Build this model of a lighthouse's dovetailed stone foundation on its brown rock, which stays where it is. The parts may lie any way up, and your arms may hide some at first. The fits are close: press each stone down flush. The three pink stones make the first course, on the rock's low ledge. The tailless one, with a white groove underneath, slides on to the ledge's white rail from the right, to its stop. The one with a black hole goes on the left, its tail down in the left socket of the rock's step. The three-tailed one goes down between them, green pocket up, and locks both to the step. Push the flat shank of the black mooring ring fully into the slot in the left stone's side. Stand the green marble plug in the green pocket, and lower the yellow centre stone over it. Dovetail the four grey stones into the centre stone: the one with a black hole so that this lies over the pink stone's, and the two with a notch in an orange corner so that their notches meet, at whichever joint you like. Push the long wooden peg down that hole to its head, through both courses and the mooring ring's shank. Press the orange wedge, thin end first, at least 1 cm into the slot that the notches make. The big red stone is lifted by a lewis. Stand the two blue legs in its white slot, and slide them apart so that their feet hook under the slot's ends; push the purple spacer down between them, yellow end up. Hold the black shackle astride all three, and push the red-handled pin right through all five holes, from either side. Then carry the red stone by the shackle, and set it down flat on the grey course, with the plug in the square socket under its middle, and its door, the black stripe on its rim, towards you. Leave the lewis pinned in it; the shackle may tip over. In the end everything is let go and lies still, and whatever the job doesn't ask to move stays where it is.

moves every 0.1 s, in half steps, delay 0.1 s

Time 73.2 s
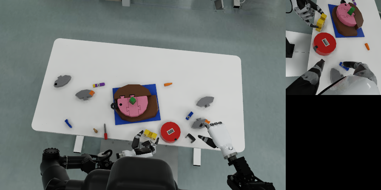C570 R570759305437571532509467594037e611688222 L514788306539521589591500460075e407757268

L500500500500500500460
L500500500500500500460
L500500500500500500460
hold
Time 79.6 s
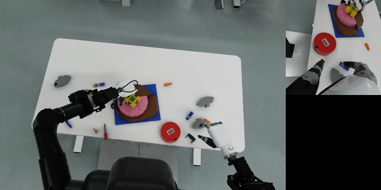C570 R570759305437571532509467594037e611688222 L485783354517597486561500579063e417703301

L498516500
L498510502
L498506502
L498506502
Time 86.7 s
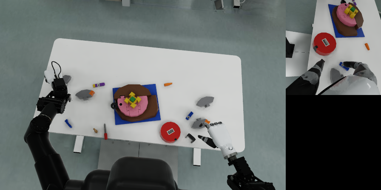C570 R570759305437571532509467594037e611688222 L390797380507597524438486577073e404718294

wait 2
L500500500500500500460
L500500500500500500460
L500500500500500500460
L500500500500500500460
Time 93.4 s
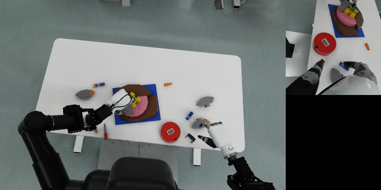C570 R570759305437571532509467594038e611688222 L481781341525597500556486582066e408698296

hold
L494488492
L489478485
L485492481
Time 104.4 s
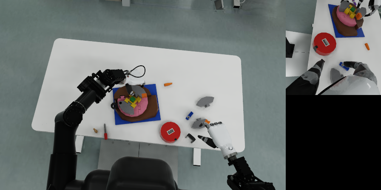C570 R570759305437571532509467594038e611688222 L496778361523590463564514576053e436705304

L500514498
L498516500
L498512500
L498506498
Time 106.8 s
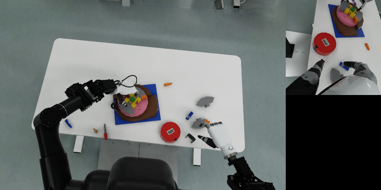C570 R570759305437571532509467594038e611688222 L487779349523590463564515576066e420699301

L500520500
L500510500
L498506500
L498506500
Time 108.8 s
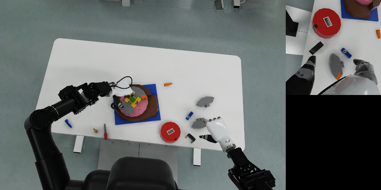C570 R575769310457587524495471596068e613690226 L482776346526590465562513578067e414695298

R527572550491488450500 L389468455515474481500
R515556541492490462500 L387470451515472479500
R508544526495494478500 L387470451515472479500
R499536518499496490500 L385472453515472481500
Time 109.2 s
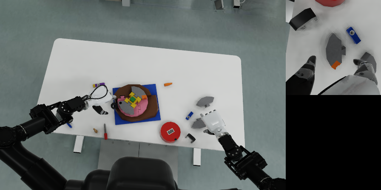C570 R584786320493599515478484596068e614698240 L460768336545588483547493588067e388692277

R498532506 L385470453515470481500
R496526502 L385472451515470479500
R498514500 L393474453515472479500
R500506498 L397476456513474483500
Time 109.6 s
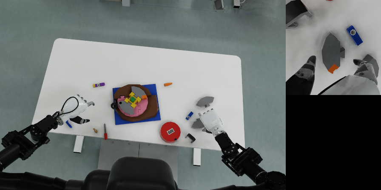C570 R584791322496599515477484596068e614701244 L438763325558581502529478593067e376692250

L416480465511478487500
L430484472509482489500
L451488479505488492500
L461490486506490494500
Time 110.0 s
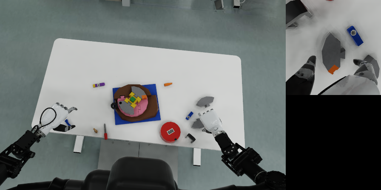C570 R584791322496599515477484596068e614701245 L423759318565575515514469594067e376692232

L471492490506492496500
L477496491504494498500
L488496497
L494496500
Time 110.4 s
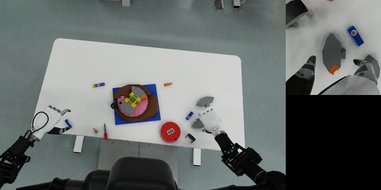C570 R584791322496599515477484596068e614701245 L418758316566573520509466594067e377691228

hold
hold
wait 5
R498514502
R498526504
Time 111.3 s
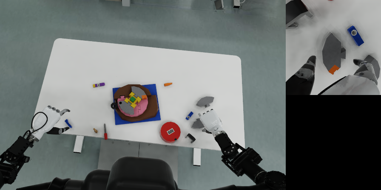C570 R584792322496599515477484596068e614701245 L417758316566572520508466594067e377691227

R494530504
R494528504
R496524502
R496520500
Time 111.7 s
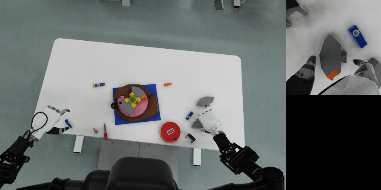C570 R584797323496599515477484596068e613704248 L417758316566572520508466594067e377691227

R498510500
R498504500
hold
hold
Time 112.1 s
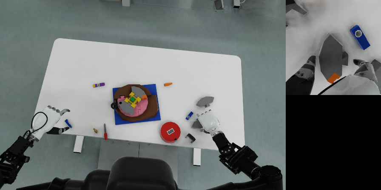C570 R584799324496599515477484596068e613706249 L417758316566572520508466594067e377691227

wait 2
R498500500500498500460
R498500500500498500460
R500500500500500500460
R500500500500500500460
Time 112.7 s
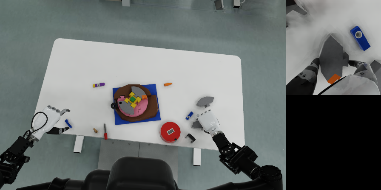C570 R583799323496599515476485596054e613706249 L417758316566572520508466594067e377691227

R500500500500500500460
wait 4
R498482500
R498464500
R475452512502494500490
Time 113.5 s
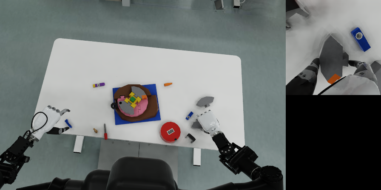C570 R583798323496599514476485596054e613705249 L417758316566572520508466594067e377691227

R451450517502488500490
R413458525502480500490
R394466531502476500490
R374470534502472502490
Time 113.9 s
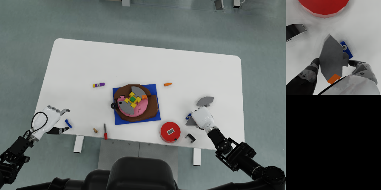C570 R571789326495599514467486593054e612703250 L417758316566572520508466594067e377691227

R372472534502470502490
R370472532500470500490
R370472534500472500490
R370470534502470502490
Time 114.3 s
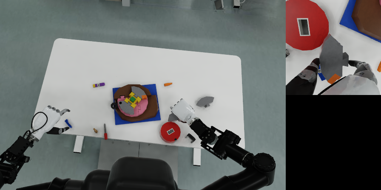C570 R546784332492599512450486585054e607705263 L417758316566572521508466594067e377691227

R370472532502470500490
R376472532502472500490
R378472530502472502490
R399478522500478500490
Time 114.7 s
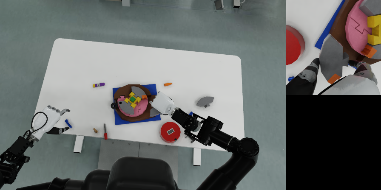C570 R522779339490599511434485574054e596707277 L417758316566572521508466594067e377691227

R417480517500482500490
R439484514502486500490
R455488511502490500490
R468492508500494500490
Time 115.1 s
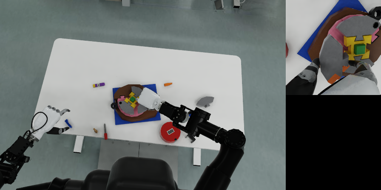C570 R507776342489599509426485565054e587708284 L417758316566572521508466594067e377691227

R474492508500494500490
R486494505
R494494502
R498496502
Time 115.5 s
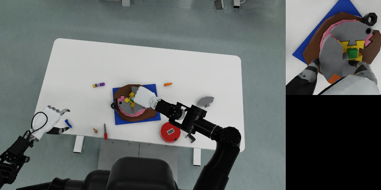C570 R503776343489599509424486563054e584708286 L417758316566572521508466594067e377691227

R498496502
R498496502
R500496502
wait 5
R500512502
R500526502
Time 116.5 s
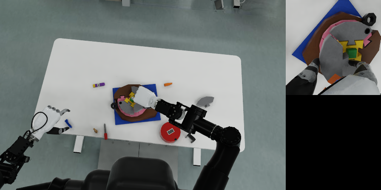C570 R503775343488599509424485563054e583708286 L417758316566572521508466594067e377691227

R500534498
R500530496
R500522496
R500520496
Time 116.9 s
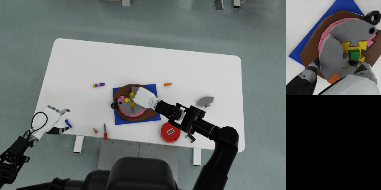C570 R503780344488599510424485563054e583710287 L417758316566572521508466594067e377691227

R500518498
R500518498
R500512498
R500506498
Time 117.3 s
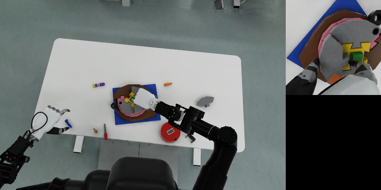C570 R503782344488599509424485563054e582712287 L417758316566572521508466594067e377691227

R500504498
R500504498
R500504498
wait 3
R500502498500500500522
R500502498500500500522
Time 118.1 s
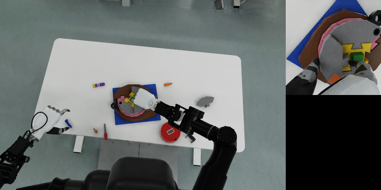C570 R503783344488599509424485563054e582712287 L417758316566572521508466594067e377691227

R500500500500500500517
R500500500500500500505
hold
hold
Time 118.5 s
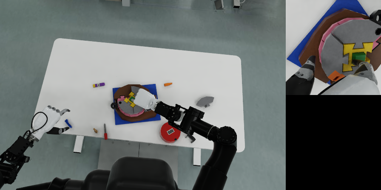C570 R503783343488599509424485563067e582712287 L417758316566572521508466594067e377691227

hold
R498484500
R496468502
R475464522
R463472542
R453484545
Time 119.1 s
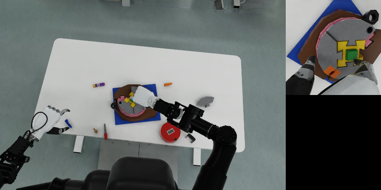C570 R501779346489599509424486564069e580710288 L417758316566572521508466594067e377691227

R451492543
R464506528
R475514514
R488520505
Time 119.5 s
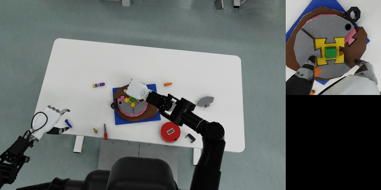C570 R493778354489599509424485563069e571712292 L417758316566572521508466594067e377691227

R494520500
R498518498
R500518498
R500510500
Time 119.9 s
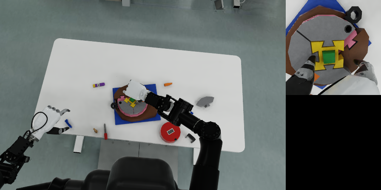C570 R492782354488599509424485563069e569714292 L417758316566572521508466594067e377691227

R502510500
R502510498
R502510498
R502510498
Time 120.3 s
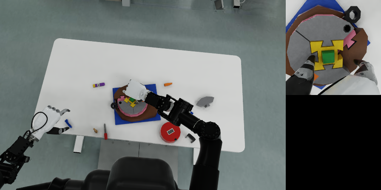C570 R492782354488599510424484563069e569714292 L417758316566572521508466594067e377691227

R502510498
R502510498
R502510498
R502510498
R502510498
R502510498
R502510496
R502510496
R504490498
R504472498
R538468500498506502500
R572474503498514502500
R613494507494524502500
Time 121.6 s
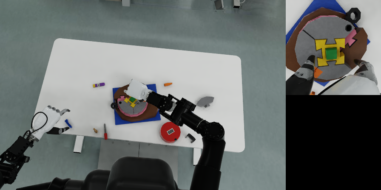C570 R496778353488599508425485565069e573712291 L417758316566572521508466594067e377691227

R628506504492526504500
R642514503492528504500
R642514503490530505500
R642514501490530503500
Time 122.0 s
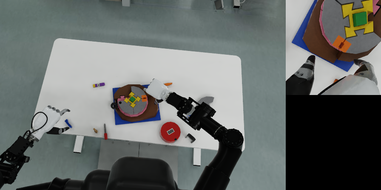C570 R521779354486599505438488578069e588710283 L417758316566572521508466594067e377691227

R640514501492528502500
R638514499492528504500
R642514501490528505500
R642514501490528503500
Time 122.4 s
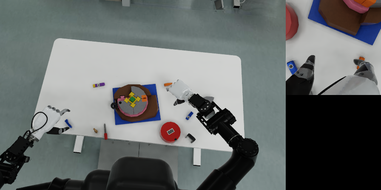C570 R548782354483599501455492589069e598709274 L417758316566572521508466594067e377691227

R640514501492530502500
R634514500492528504500
R630514500492526502500
R608510499494522502500
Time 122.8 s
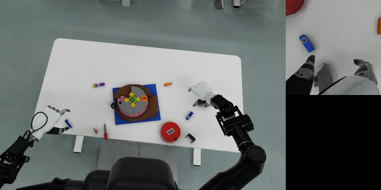C570 R572785354481598498471497596069e603710269 L417758316566572521508466594067e377691227

R586508499496518502500
R556516500498512500500
R532524500498508500500
R508526500
